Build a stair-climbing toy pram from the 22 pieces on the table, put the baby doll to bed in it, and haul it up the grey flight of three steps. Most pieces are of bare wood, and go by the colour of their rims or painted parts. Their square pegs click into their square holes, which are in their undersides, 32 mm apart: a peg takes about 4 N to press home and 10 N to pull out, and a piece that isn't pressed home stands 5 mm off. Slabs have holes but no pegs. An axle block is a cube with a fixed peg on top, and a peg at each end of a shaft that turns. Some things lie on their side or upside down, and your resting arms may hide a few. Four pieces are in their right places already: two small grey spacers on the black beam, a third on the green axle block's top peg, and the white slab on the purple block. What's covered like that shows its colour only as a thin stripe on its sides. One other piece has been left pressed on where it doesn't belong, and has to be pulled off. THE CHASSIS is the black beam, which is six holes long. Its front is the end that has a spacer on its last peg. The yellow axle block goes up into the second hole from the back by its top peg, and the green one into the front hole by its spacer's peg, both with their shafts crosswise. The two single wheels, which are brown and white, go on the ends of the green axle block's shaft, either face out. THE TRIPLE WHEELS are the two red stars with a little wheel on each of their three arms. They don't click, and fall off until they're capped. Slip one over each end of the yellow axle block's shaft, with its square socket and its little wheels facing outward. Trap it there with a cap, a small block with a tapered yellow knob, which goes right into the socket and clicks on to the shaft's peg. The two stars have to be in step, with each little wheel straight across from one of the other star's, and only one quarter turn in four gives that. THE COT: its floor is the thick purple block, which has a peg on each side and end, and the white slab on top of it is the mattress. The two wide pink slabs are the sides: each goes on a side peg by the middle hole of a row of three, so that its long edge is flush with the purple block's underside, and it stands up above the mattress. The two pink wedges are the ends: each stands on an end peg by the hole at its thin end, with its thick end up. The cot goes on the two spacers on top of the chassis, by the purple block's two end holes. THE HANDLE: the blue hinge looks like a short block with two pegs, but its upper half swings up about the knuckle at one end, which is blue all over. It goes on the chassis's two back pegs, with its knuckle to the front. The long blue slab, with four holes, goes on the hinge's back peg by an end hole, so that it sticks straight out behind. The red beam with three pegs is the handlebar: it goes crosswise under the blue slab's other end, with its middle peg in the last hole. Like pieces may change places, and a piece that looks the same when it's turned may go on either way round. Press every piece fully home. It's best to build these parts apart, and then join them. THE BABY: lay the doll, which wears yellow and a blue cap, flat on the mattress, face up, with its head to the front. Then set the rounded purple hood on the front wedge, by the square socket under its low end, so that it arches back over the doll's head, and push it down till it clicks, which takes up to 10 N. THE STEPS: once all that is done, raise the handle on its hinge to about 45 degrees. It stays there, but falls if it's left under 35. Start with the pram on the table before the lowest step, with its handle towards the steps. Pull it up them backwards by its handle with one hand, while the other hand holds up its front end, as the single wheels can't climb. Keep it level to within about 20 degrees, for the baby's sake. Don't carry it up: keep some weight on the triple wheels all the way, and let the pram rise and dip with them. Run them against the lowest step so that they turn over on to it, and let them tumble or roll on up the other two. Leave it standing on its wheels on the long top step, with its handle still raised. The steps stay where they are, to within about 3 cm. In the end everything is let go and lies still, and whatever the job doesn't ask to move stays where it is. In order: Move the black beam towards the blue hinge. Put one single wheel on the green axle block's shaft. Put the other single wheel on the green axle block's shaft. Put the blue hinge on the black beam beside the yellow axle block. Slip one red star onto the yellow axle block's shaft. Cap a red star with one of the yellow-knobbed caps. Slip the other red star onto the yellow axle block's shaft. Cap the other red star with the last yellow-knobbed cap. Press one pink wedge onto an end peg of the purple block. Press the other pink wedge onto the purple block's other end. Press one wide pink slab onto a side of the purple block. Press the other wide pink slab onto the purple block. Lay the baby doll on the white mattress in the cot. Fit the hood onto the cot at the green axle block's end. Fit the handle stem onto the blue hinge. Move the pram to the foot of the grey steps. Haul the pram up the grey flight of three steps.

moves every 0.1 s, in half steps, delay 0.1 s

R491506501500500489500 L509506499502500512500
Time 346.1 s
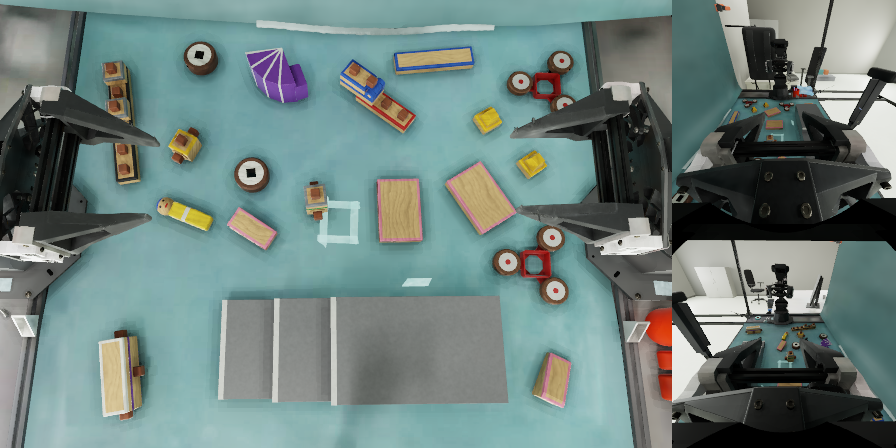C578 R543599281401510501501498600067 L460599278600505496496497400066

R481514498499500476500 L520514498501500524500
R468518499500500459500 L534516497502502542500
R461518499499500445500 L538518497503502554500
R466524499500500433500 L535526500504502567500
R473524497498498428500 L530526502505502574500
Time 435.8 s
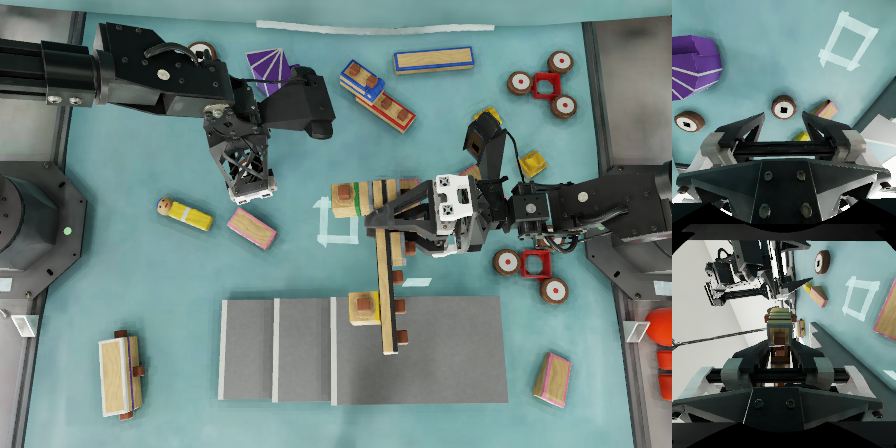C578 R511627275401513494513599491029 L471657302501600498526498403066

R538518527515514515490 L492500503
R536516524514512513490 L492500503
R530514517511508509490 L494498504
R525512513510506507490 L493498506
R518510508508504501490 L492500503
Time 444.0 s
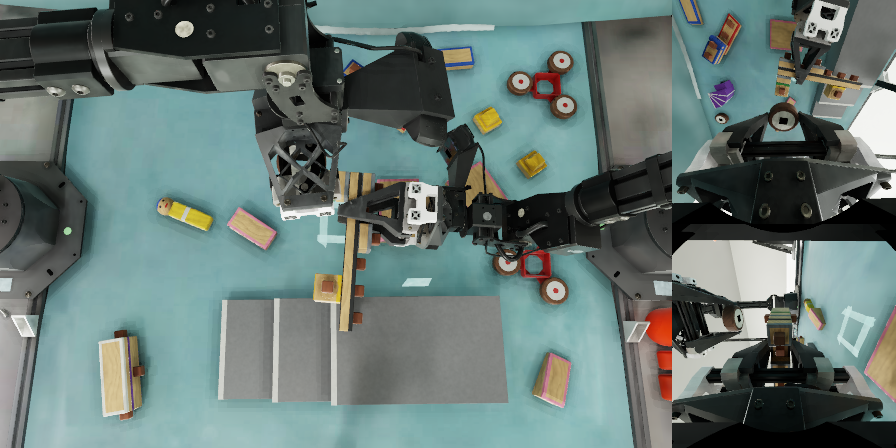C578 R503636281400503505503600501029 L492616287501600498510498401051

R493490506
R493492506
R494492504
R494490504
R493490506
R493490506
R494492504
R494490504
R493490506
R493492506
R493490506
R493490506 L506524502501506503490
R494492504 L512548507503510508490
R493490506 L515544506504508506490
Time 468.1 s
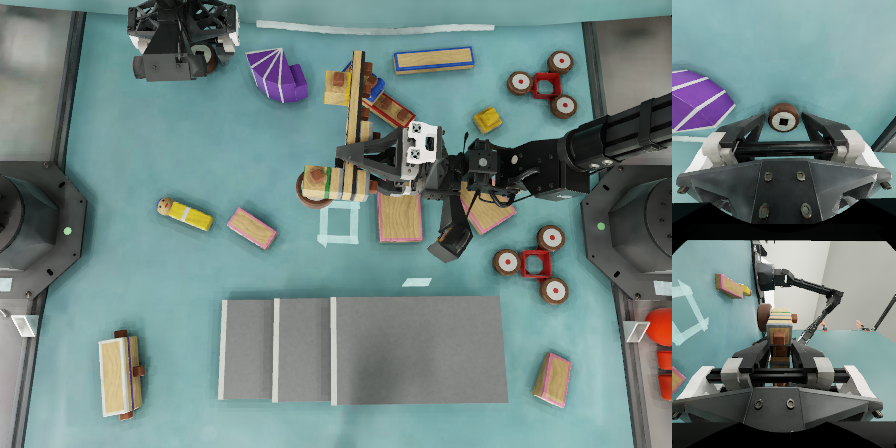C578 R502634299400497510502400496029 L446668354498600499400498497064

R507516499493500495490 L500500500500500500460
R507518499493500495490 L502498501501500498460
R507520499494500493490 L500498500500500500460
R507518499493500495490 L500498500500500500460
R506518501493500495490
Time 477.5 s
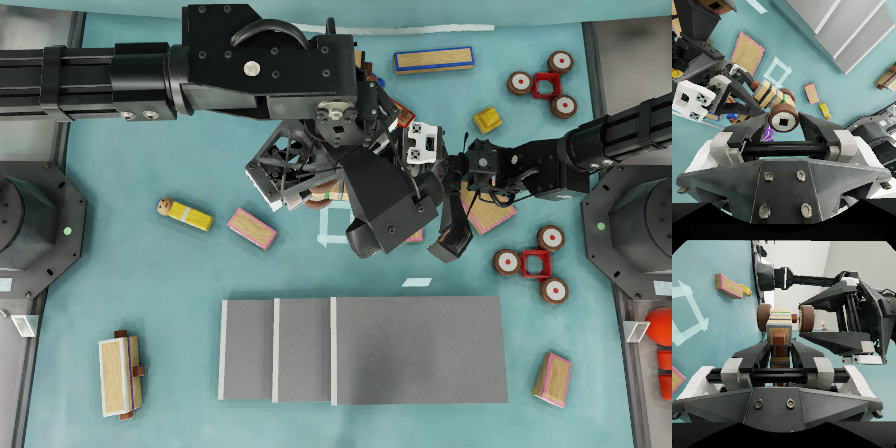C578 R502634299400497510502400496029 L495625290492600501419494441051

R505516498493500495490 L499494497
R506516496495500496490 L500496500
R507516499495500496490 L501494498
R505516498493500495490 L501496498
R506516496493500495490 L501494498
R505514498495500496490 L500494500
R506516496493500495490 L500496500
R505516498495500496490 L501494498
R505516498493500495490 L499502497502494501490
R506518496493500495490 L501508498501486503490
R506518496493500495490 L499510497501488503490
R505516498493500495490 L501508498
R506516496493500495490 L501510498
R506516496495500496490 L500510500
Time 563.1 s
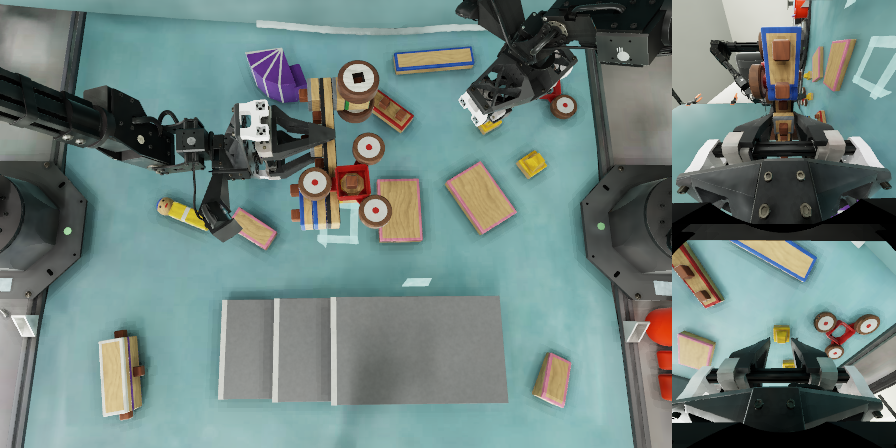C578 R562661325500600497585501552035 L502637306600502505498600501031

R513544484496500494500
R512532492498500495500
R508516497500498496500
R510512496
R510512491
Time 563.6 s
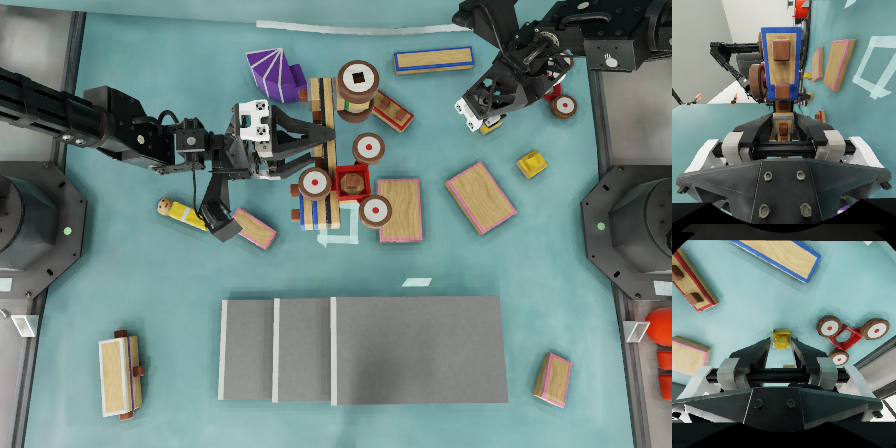C578 R562664326500600497585501552035 L502637306600502505498600501031

R509512493
R510512491
R510512491
R508512491
R508512492
R508512491
R510512491
R508512491
R510512491
R510512491
R510512491
R511512489497500497464
R508512491497500497464
R511512489498500495479
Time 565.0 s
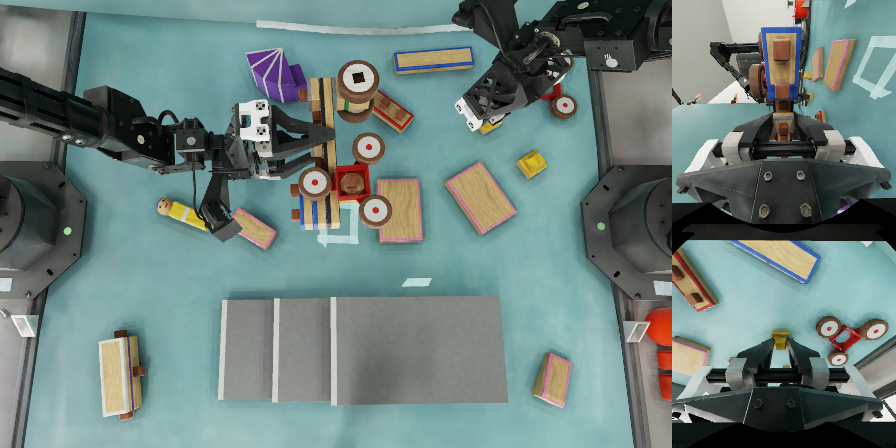C578 R562664326500600498585501553019 L502637306600502505498600501031

R511512489498500495481
R511512489498500495481
R508512491497500497481
R508512491
R510512491
R511512489498500495490
R511512489
R510512491
R510512491
R508512491
R510512491
R508512491
R510512491
R511512489
R510512491
R508512491
R510490491
R508470491
R480442496497490497490
R447424501499480497490
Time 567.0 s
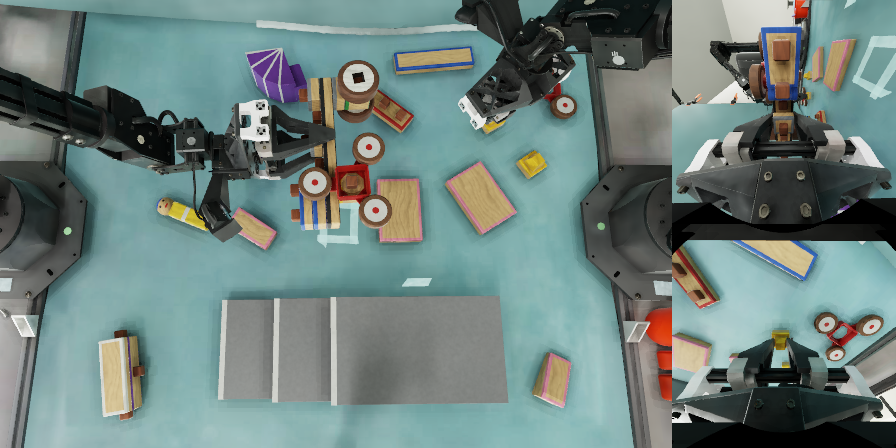C578 R562659326501600497585501553019 L502637306600502505498600501031

R418412498499468497490
R404406492499462497490
R402404480499458497490
R405404473499458497490
R410402462499458497490
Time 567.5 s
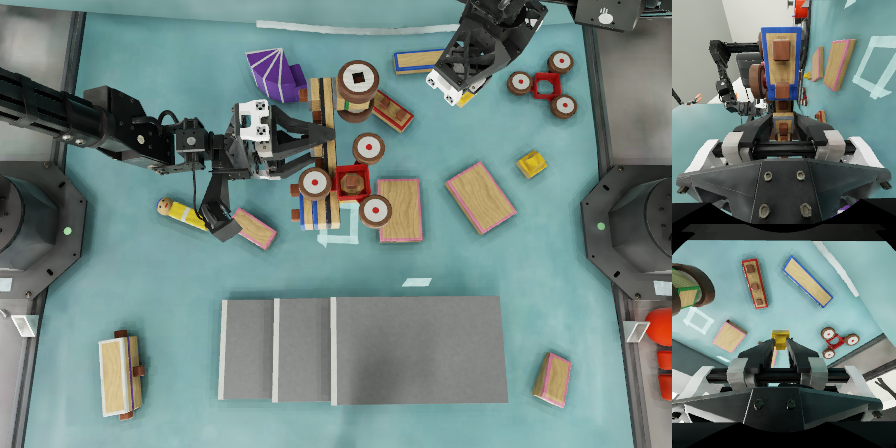C578 R544639325501600498570501572019 L502637306600502505498600501031

R411398454499456497490
R412410436500452496490
R409420422500446496490
R410444405500442496490
R409460396501440498490
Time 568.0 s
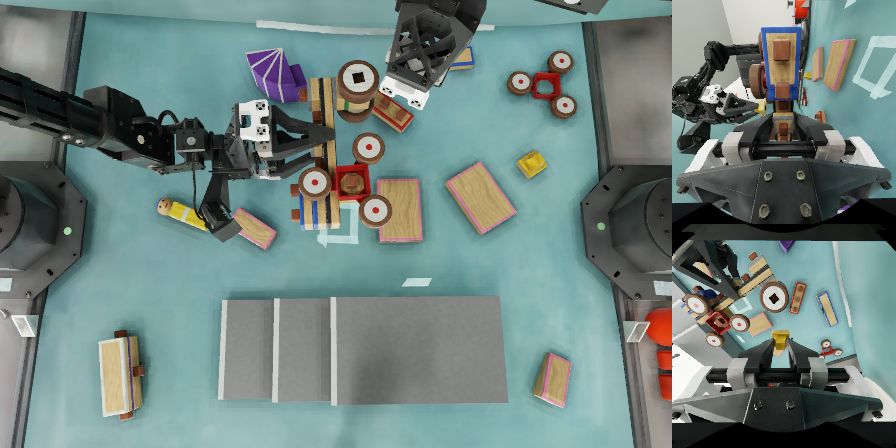C578 R523618313501600498539501592019 L502637306600502505498600501031

R421478395501444498490
R432486399501448498490
R449496415501458498490
R461504429501466498490
R479520456501480498490
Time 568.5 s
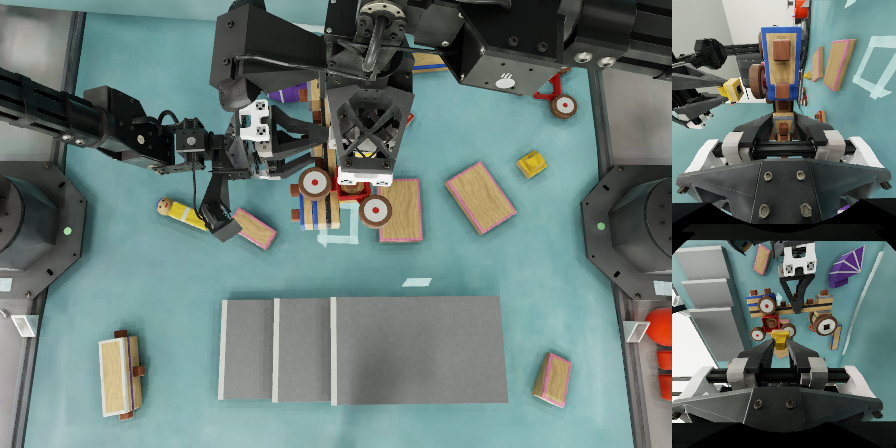C578 R507612291502600499498501600019 L502637306600502505498600501031

R492532479501492498490
R498528495
R502522496
R504516495
R505516498
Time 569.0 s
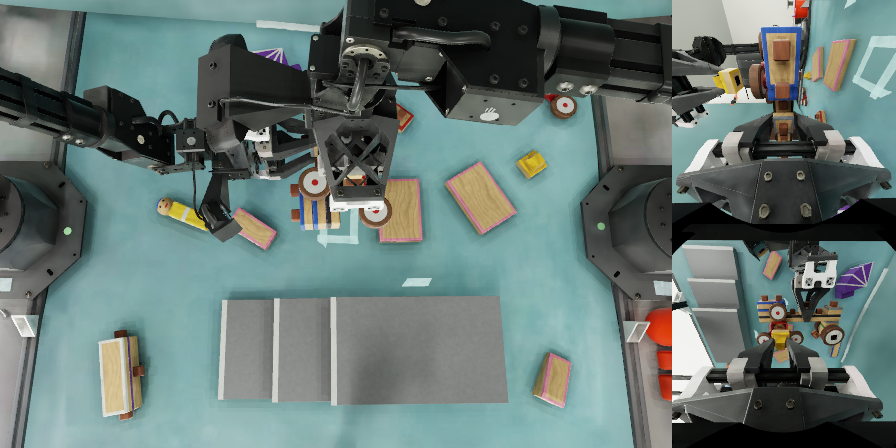C578 R506615289500600499494501600019 L502637306600502505498600501031

R505514498
R504514495
R504514495
R504514495
R505514498
R504514495
R503514497
R504512495
R504512495
R503510497
R502510496
R503510497
R503508497
R503508497
R503508497
R502508496
R503510497
R504508495
R503508497
R503508497
R502508496
R510508491499494502490
R516508487499490506490
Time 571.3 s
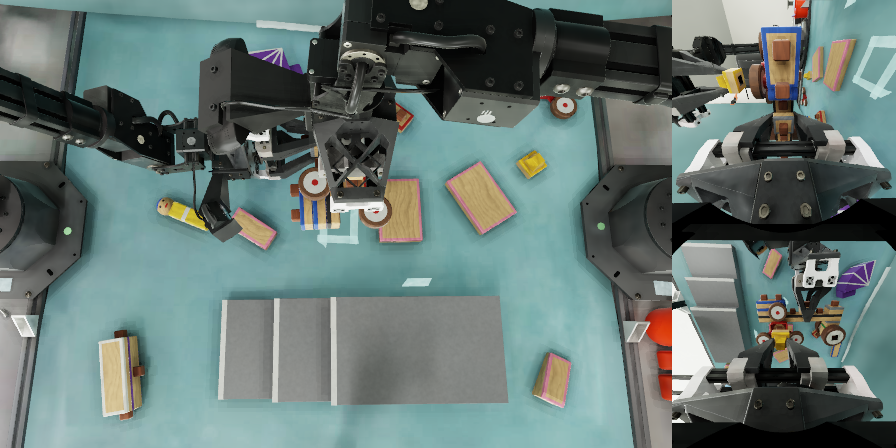C578 R506616289501600499494501600019 L502637306600502505498600501031

R516508487499492506490
R511508489
R508512491
R507514490
R506514492
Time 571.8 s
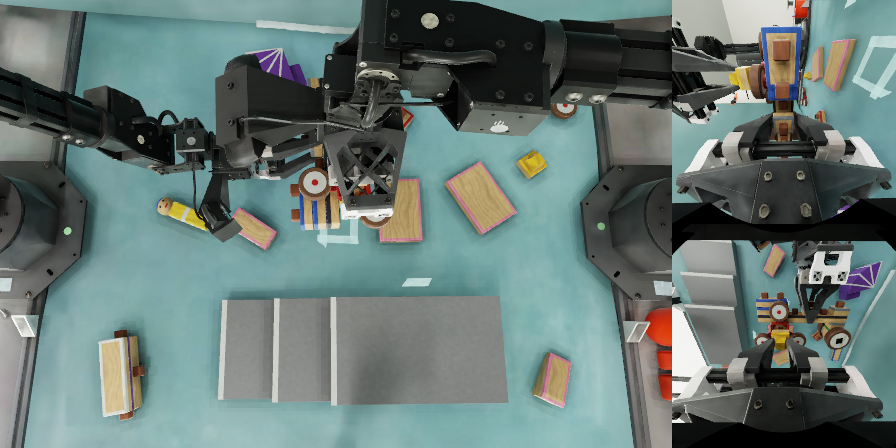C578 R507620289499600499491501600019 L502637306600502505498600501031

R506512492
R506506492
R506500492
R504498495500500500490
R501500498
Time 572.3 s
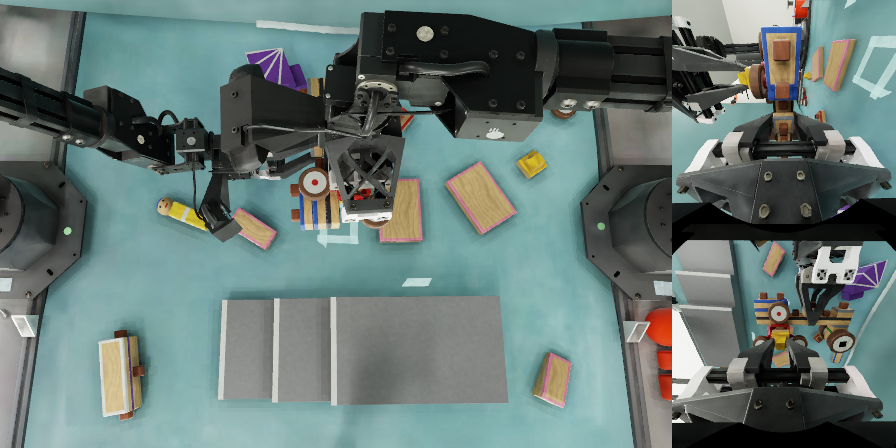C578 R508623289499600499491501600019 L502637306600502505498600501031

hold
R500498496
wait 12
R503500499
R504500495499498502490
R504502495
R506504496
R505506498
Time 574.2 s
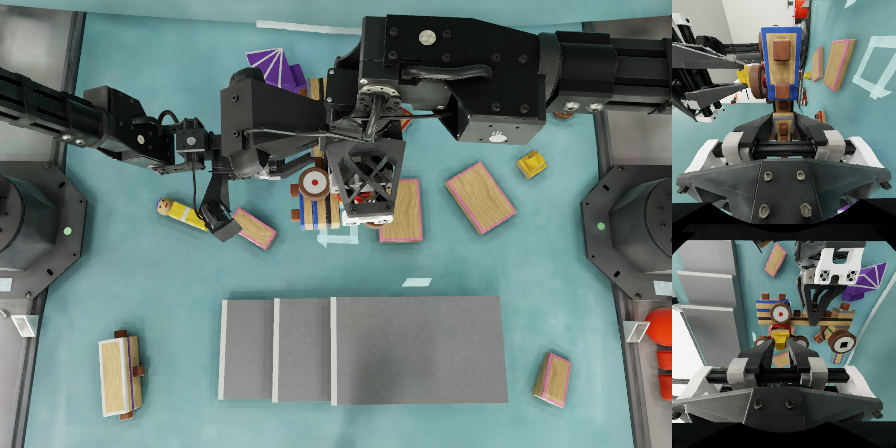C578 R508623288498600499490501600019 L502637306600502505498600501031

R505506498
R504508500
R504506500
R505508498
R504508500
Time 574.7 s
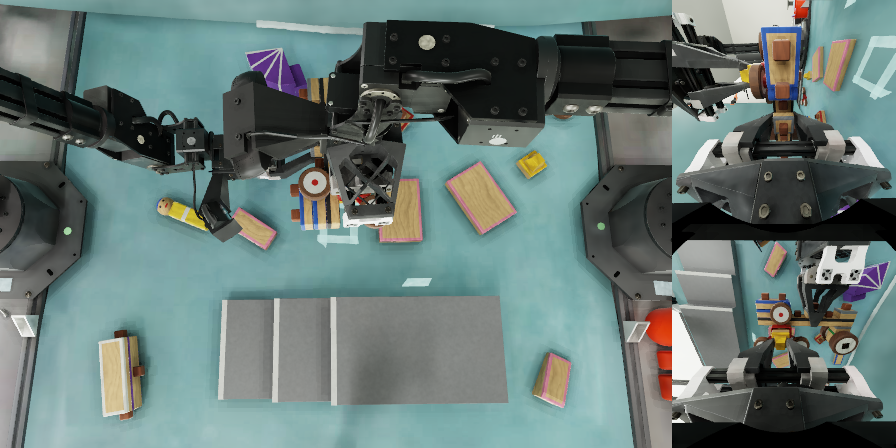C578 R508624288498600499490500600019 L502637306600502505498600501031

R503506497
R503506499
R505506498
R506508501
R506508501
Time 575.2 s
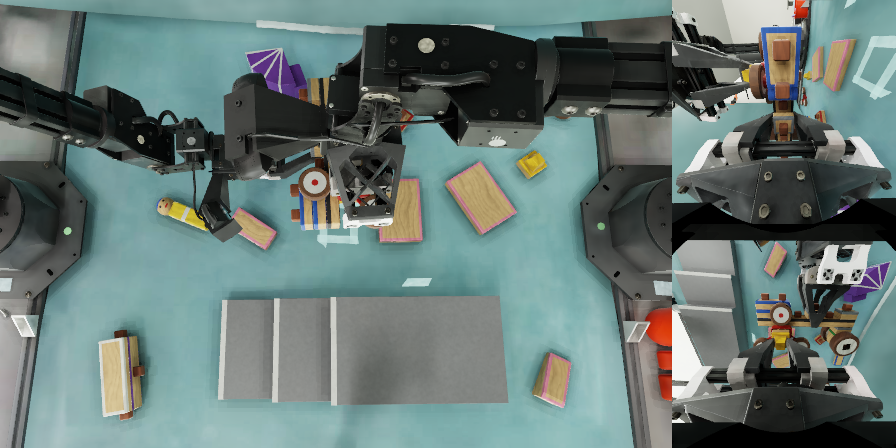C578 R508625288498600499490500600019 L502637306600502505498600501031

R506508501
R504510502
R500512504
R502512505
R500510504
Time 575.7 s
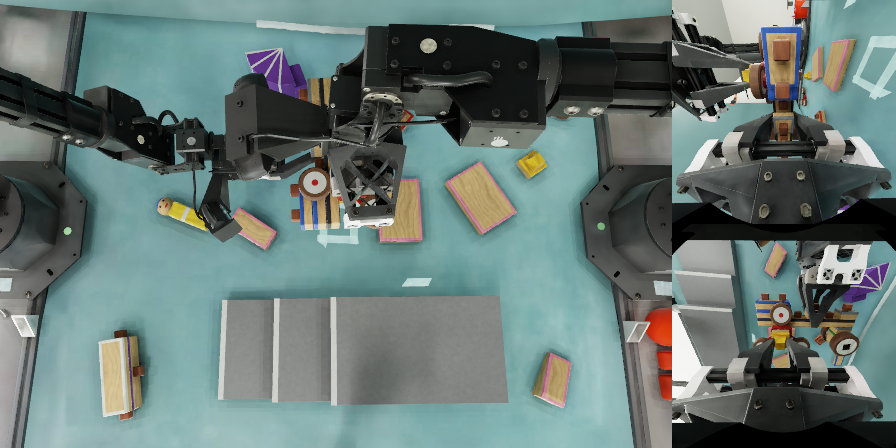C578 R508625288497600499490500600019 L502637306600502505498600501031

R502512505
R502512505
R502512505
R502512505
R503510503
R503512503
R503510503
R504510502
R503510503
R503510503
R503510503
R503510503
R503510503
R503510503
R504510502
R504510502
R503510503
R503510503
R503510503
R503510503
R505508504504508495490
R505506504505514493490
R504508506505502493490
R502508510504486495490
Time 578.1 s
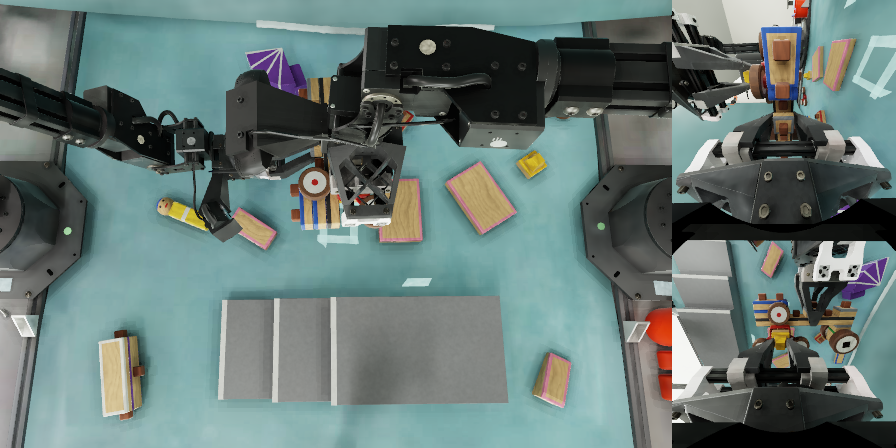C578 R508625288498600501494499600019 L502637306600502506498600501031

R501512509502496496490
R503516508502514496490
R502516510502506496490
R503518508502488496490
R505514509502498496490
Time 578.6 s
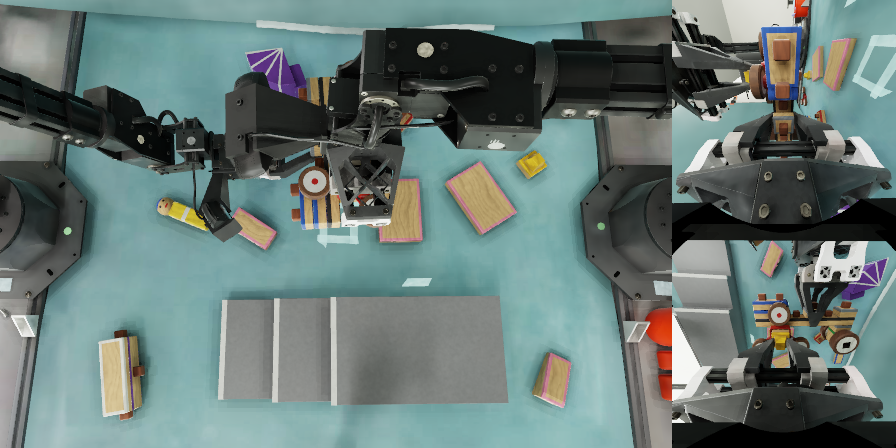C578 R508626289498600501491499600019 L502637307600502506498600501031

R506512507502514496490
R506510507502506496490
R503508508502488496490
R504508510502494496490
R506508507500504496490
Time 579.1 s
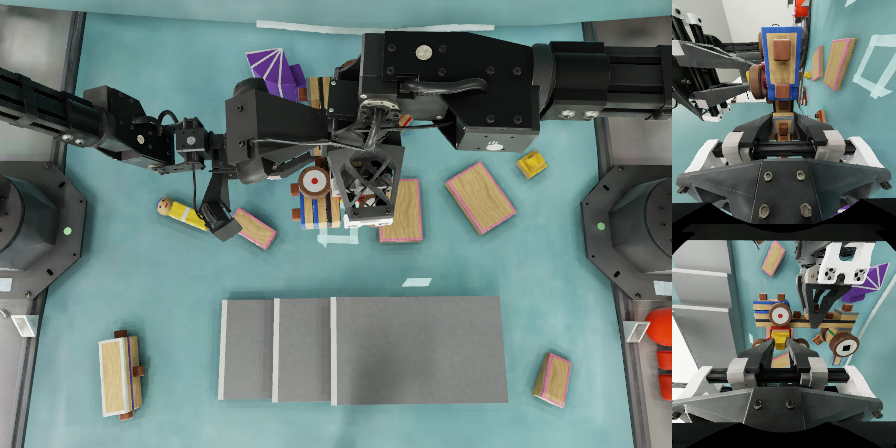C578 R508626289498600501489498599019 L502637307600502506498600500031

R501504503499508497490
R500498500498506499490
hold
hold
hold
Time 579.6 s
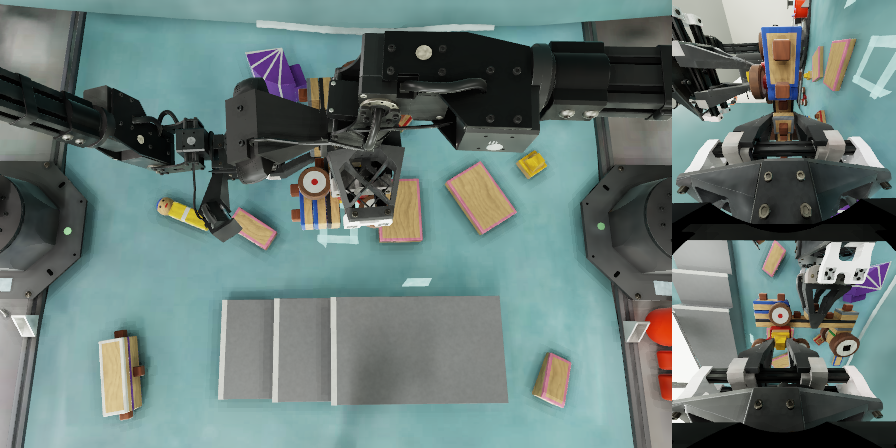C578 R508626288498600501490499599019 L502637306600502505498600501031

hold
hold
hold
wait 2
R501506503500500496490 L499502502
R503510503499500493490 L498504504
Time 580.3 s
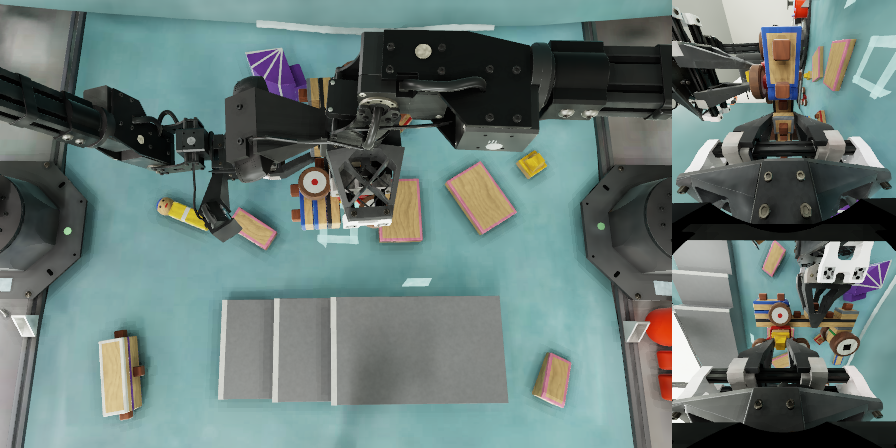C578 R508626288499600501491499600019 L502637306600502505498600501031

R505514504499500491490 L499498506497498497490
R505516504499500493490 L501490509496496494490
R506520502501500494490 L501482509495496491490
R506526501499500491490 L502476510492496488490
R506520496499498493490 L501478507493498491490
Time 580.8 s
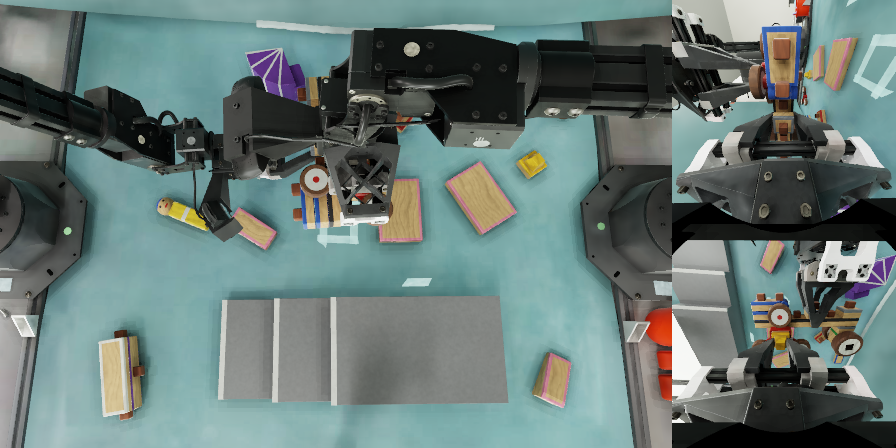C578 R508627289502600500492500600019 L502637307600501506499600500031

R507522499501498494490 L501480507495498491490
R505520498 L502480505495498491490
R505520498 L502478505497498492490
R503510497501498498490 L500492500501500498490
R500498496501498503490 L501502494503502503490
R500500496 L501504494
R502500496 L500498496
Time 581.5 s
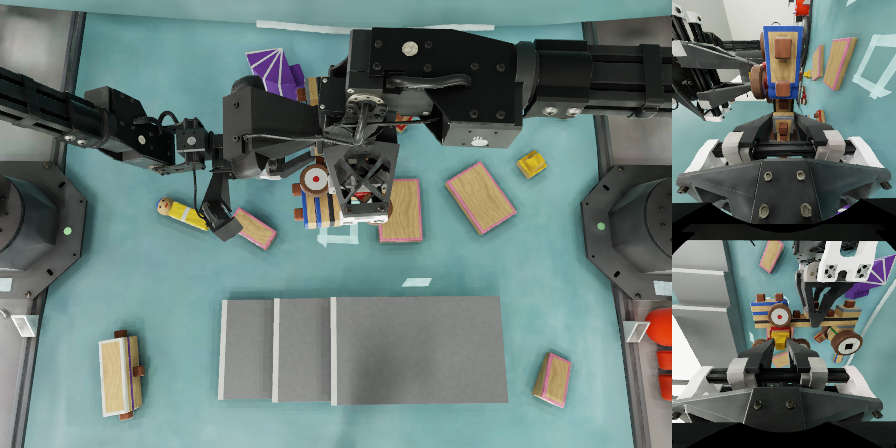C578 R508627289502600500492500600019 L502638307600502507498600499031

R500500496 L499496497
R500500496 L499494497
R500502496 L499496497
L501494498
R500500496 L499494497
R500500496 L499494497
R500500496 L500494500
L501494498
L501494498
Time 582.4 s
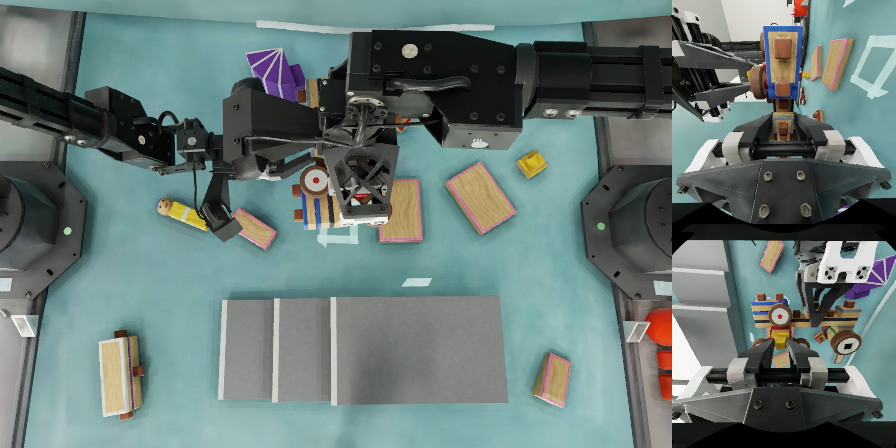C578 R508627289502600500491500600019 L502638307600503506497600499031

L501494498
L501494498
L500494500
L500494500
L500492500
L500494500
L500494500
R501502507502498496490 L499500502
R501504513505496493490 L498504504498498499490
R503514512504496491490 L500494504495498496490
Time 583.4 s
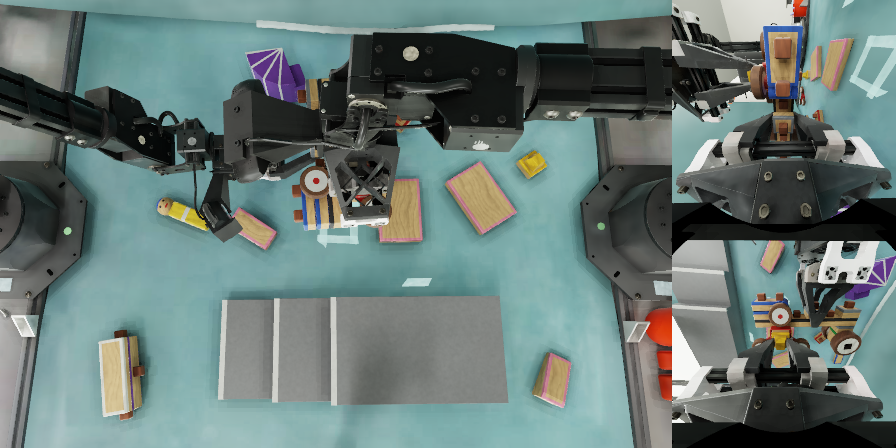C578 R508627289502600501491499600019 L502638307600503506497600499031

R503524508502498490490 L501482507493496491490
R506534507500500489490 L502472510490496487490
R505540504499500487490 L503464512490496483490
R506540502497500486490 L503466512491496485490
R507536505498500488490 L503468508493498486490
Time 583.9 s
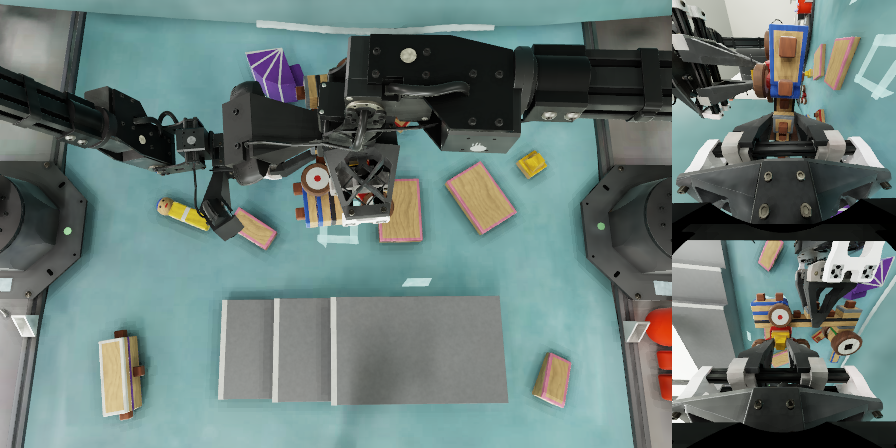C578 R508628290504600503489498599019 L502637308600501508499600497032

R505534504498500488490 L504470506495498487490
R507534505498500488490 L504470506495498487490
R502516501498500495490 L502492496501502498490
R496498498497502501490 L500512489508504508490
R496502498 L501512492506504507490
R497504501 L501508494504502506490
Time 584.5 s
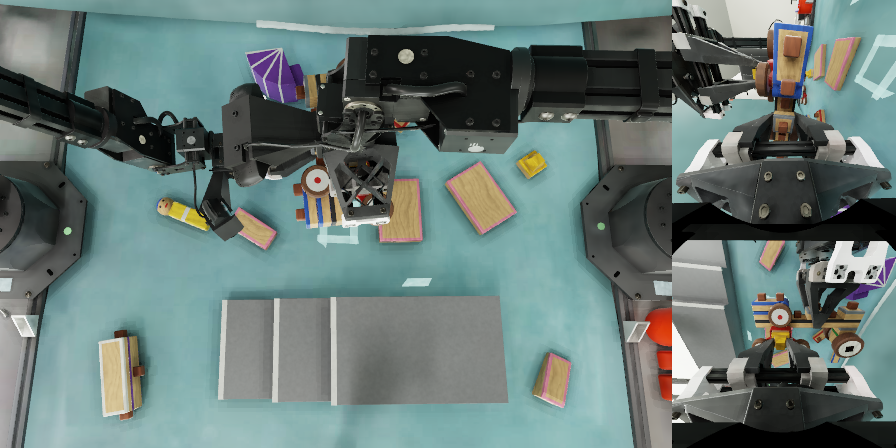C578 R508628289504600502489499599019 L502638307600502507498600498032

R498502504
R499504502
R498504504
R498504504
R499504502 L500498496
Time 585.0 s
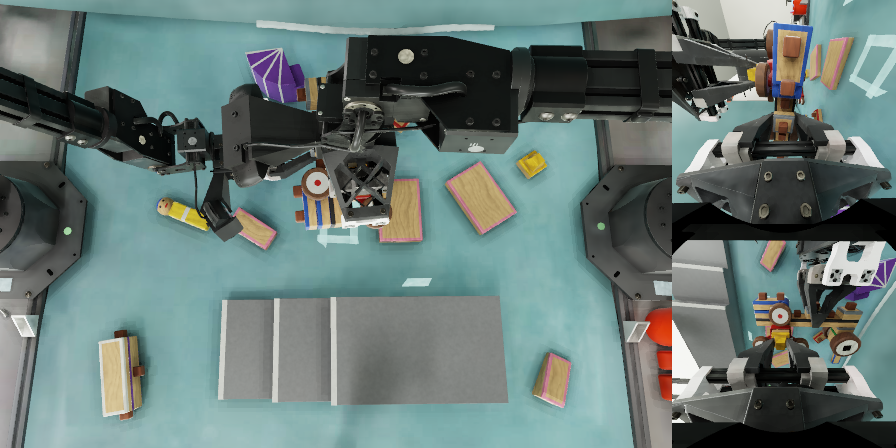C578 R508628289504600501489499599019 L502639307600504507496600498032

hold
R499504502
R500504504
R501504503
R499504502
R498504504
R499504502
hold
R498504504
R498502504
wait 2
R499504502
hold
R497502503
R498504504
R498502504
hold
R502496505501500498490
R505490509504500495490
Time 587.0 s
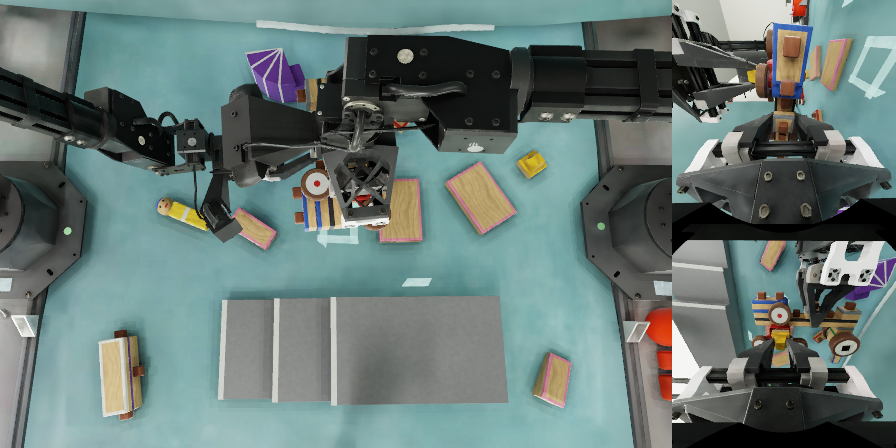C578 R508627289504600501489499599019 L502638307600504506497600499032

R506474507503500499490
R503462503503500503490 L501504498
R500460504
R501460503
R500462504 L500504500
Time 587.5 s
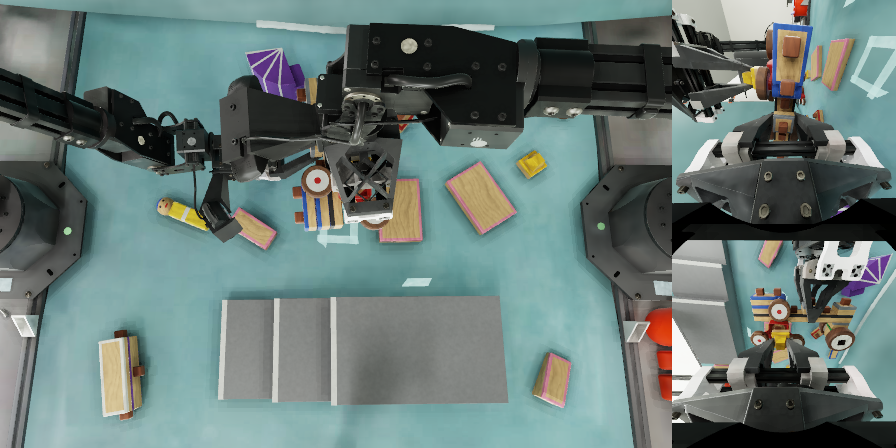C578 R509624290506600503489498599019 L502638307600503506497600499032

R499462502
R499478497499500502490 L502504501
R496494494497500501490
R497498492
R497498497
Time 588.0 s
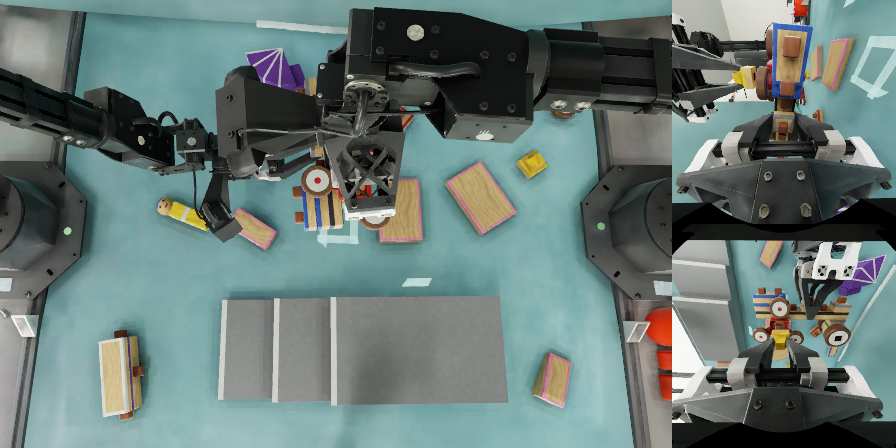C578 R509621290506600502489498599019 L502638307600503506497600499032

R497498497
hold
hold
hold
R497498497
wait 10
R500500489500504500490 L504502491500502500490
R499498476500506500490 L509500480498506499490
R500494454499508502490 L516502463498510499490
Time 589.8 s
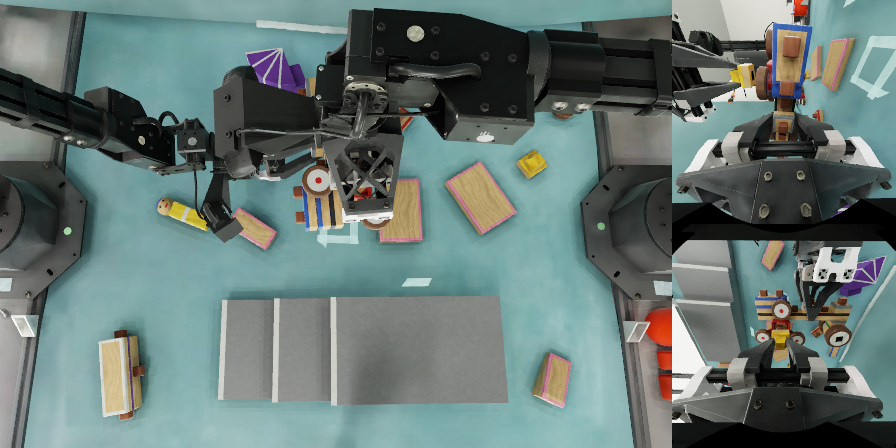C578 R509620288505600502491498600019 L502638306600503506497600498032

R498492438499510502490 L521502450498514499490
R502488425499514502490 L522504438496516498490
R504484419499516502490 L523502431496516498490
R507486416499516502490 L521502431496516498490
R509484417498516504490 L521502431496516498490
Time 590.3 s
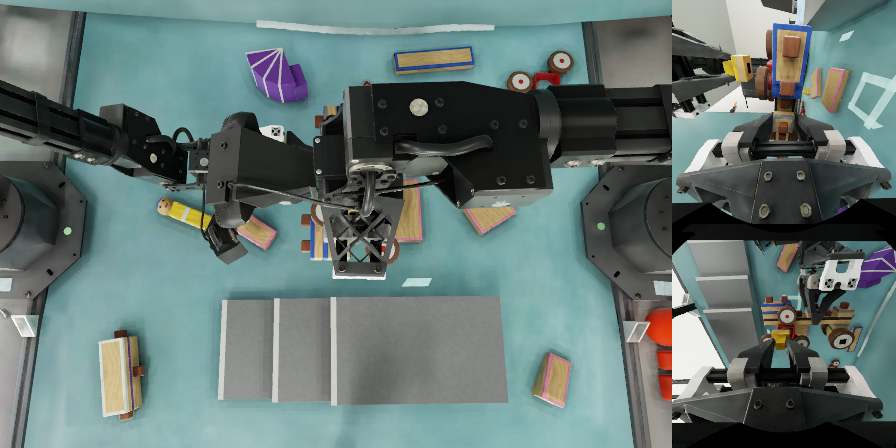C578 R509619271504600501504499600019 L507637293600501495499600496032

R513484419498516504490 L520500432496516498490
R515480419498516504490 L518502432496516498490
R517480429498514504490 L516502431496516498490
R516480437500512504490 L514502432496516498490
R513488453500510504490 L511502437496514498490
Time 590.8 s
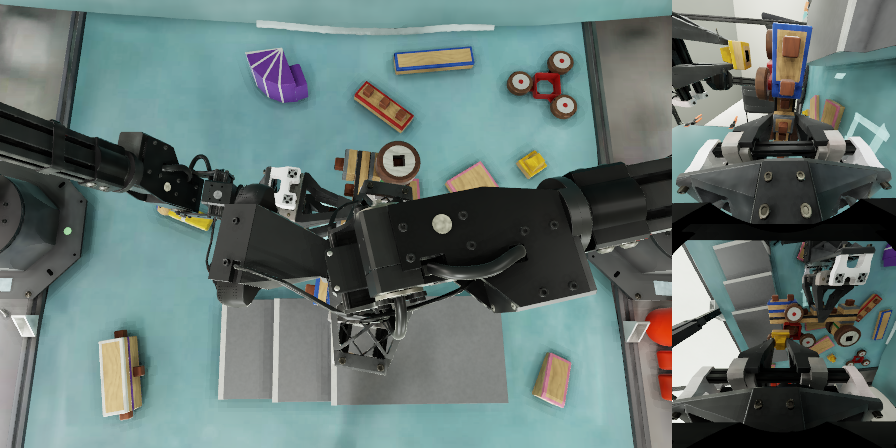C578 R511618255504600500516499599019 L511637280599499484500600494032

R513494464498508504490 L509500443496512498490
R508504486 L506508455498510499490
R507512499 L504510465498508499490
R507506505 L502516481
R507498505 L501518492
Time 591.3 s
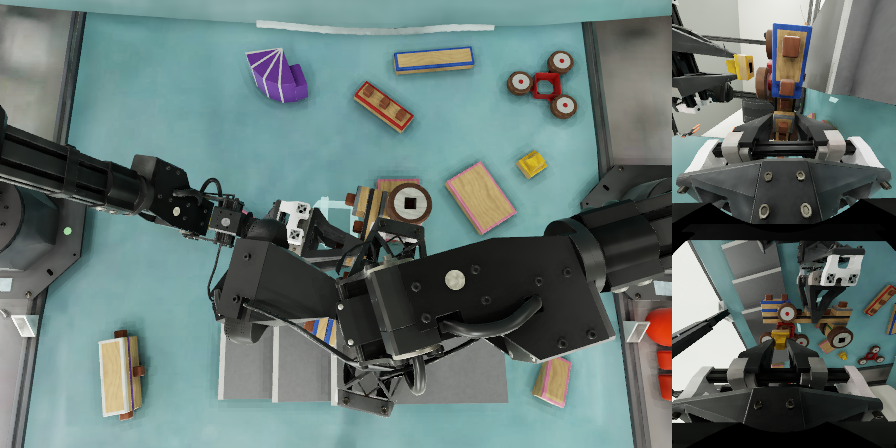C578 R512620249503600499520500598019 L513638269597498475500600492032

R507494505 L499514497
R507494505 L501506498
R507494505
R507494505
R507494505
R507494505
R507494505
R507492505
R507494505
R507494505
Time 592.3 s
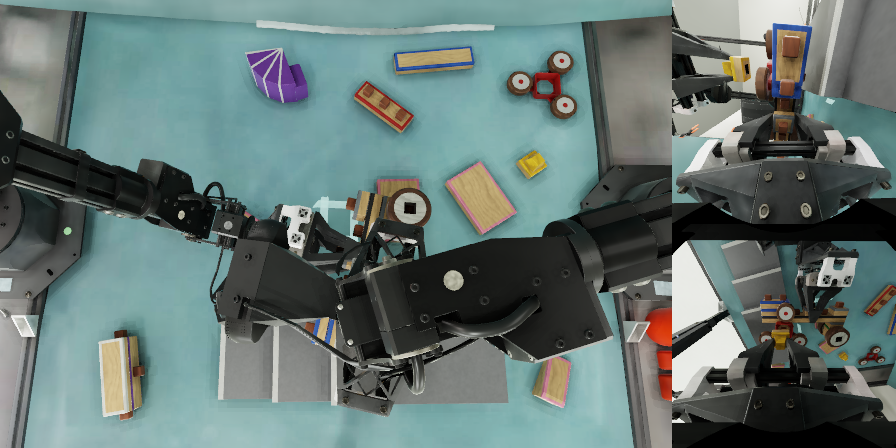C578 R512620249503600499520500598019 L513640268597498475500600491032

R507494505
R507494505
R507494505
R507494503
R507494505
R507494505
R507492505
R507494505
R507494505 L500502500
R507492505 L499510502
R507494505 L498514506
R507494505 L500514511500498500490
R507494505 L501512509
R507494505 L501512509
R507494505 L501510507
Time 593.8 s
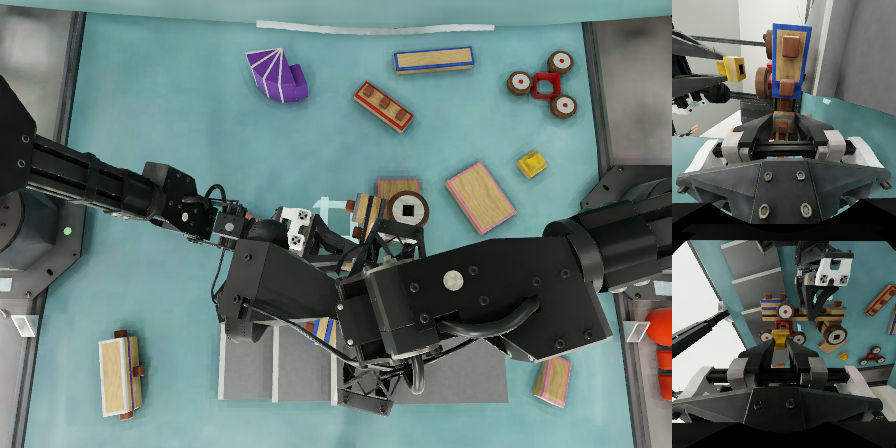C578 R512620249503600499520500598019 L513642268597498475500600491032

R507492505 L501508509
R507494505 L500506504
R505494504 L499508502
R505494504 L498508504
R505494504 L498506499
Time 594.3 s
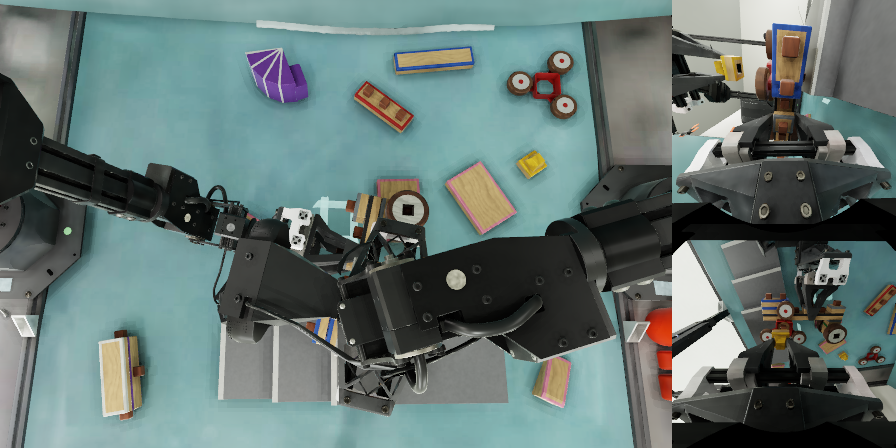C578 R512620249503600499520500598019 L513643268597497476501600491032

R505494504 L499506502
R504496506 L499506502
R505494504 L499506502
R503496503 L497508501
R503498503 L497508501
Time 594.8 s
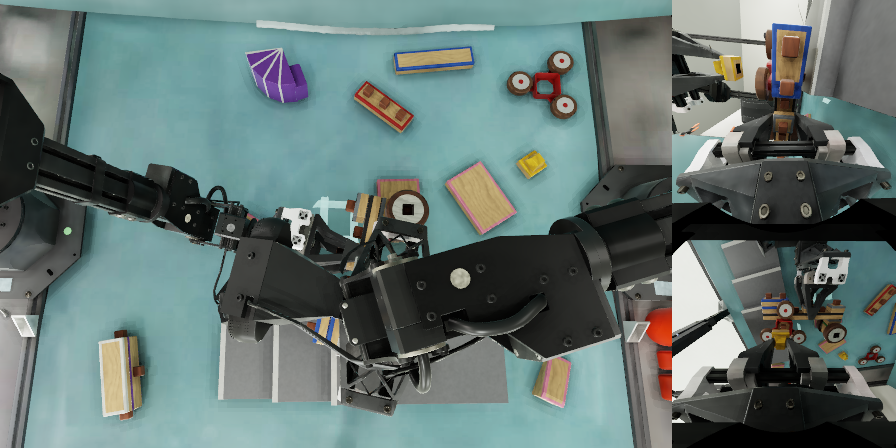C578 R512619249503600499520500598019 L513643269597497476501600491032

R503498503 L497510501
R502500505 L497508501
R502498505 L497508501
R500496504 L497508501
R500496504 L499506502
R501496503 L497506501
R501498503 L498506499
R501498503 L499506502
R508504512500508500490 L499506502
R513510521498518499490 L497506501
R511514520500516500490 L498508499
R505518515500508500490 L498506499
R502518512 L497508501
R501516509 L499506502
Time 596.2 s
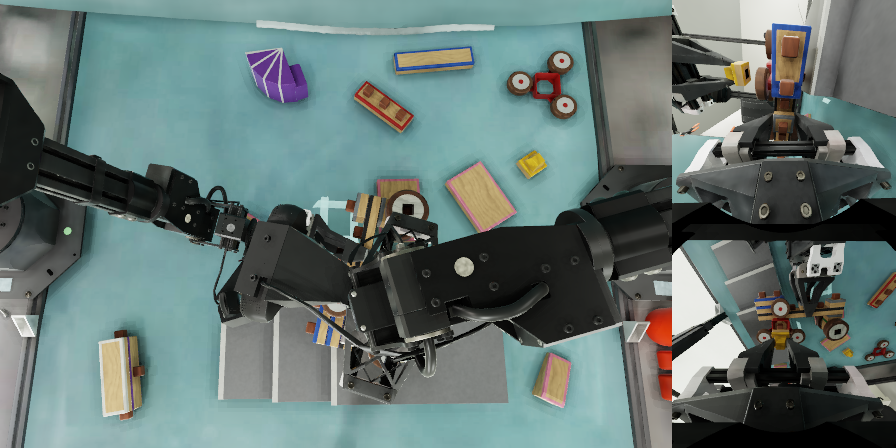C578 R514623251503600498527501596019 L513643269597497476501600491032

R501518507 L499506502
R501518507 L497506501
R501518507 L497508501
R501518507 L498506499
R501516507 L498506499
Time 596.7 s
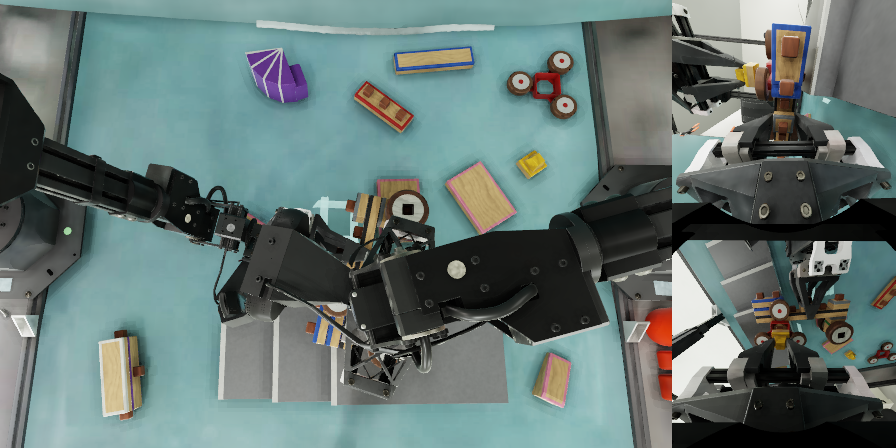C578 R514626251503600498527501596019 L513643269597497476501600491032

R503518508 L498506499
R501514507 L498508504
R501506507 L497506501
R500504504 L498506499
R497506501 L497508501
